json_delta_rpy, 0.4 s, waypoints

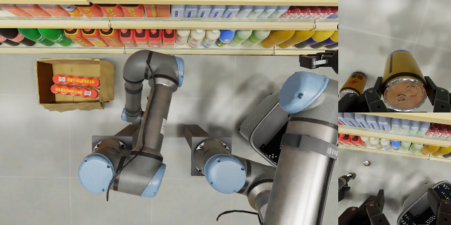R 355 -423 -115, 25 2 -97, 18 -98 3, 66. L 262 35 -942, 20 5 -98, -23 97 1, 64. Camera 231 -10 503, -6 -2 -100, 1 -100 2

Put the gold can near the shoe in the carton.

{"right": {"position": {"x": -19.7, "y": -122.7, "z": -104.3}, "rotation": {"roll": -1.0, "pitch": 7.6, "yaw": 8.7}, "grip": 0.75}, "left": {"position": {"x": 25.4, "y": 63.9, "z": 143.6}, "rotation": {"roll": -0.4, "pitch": 0.0, "yaw": -0.7}, "grip": 0.27}}
